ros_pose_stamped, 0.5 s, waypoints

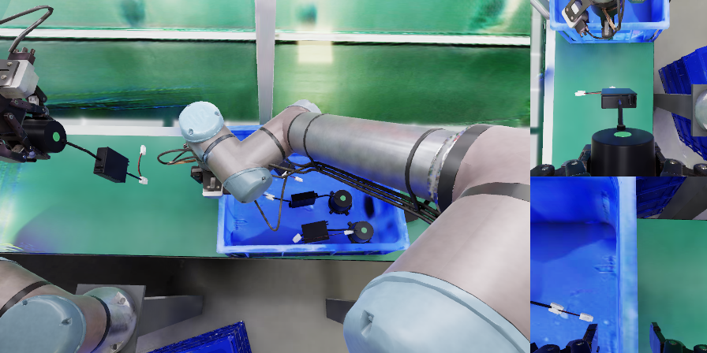R 343 113 157, -1 -1 -100, -2 100 -1, 54. L 308 381 458, -1 0 -100, -100 -2 1, 58. Camera 74 -4 901, 37 1 -93, 2 -100 0
right_pose: {position: {x: 0.3428, y: 0.1131, z: 0.1569}, orientation: {x: 0.012, y: -1.000, z: 0.004, w: 0.006}}
right_gripper: {position: 0.0543}
left_pose: {position: {x: 0.3085, y: 0.3812, z: 0.4580}, orientation: {x: 0.714, y: -0.700, z: -0.003, w: 0.001}}
left_gripper: {position: 0.0577}

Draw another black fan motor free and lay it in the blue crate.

right_pose: {position: {x: 0.3476, y: 0.0079, z: 0.2598}, orientation: {x: -0.106, y: -0.994, z: 0.003, w: 0.004}}
right_gripper: {position: 0.0541}
left_pose: {position: {x: 0.2924, y: 0.2152, z: 0.4588}, orientation: {x: 0.714, y: -0.700, z: -0.003, w: 0.001}}
left_gripper: {position: 0.0171}
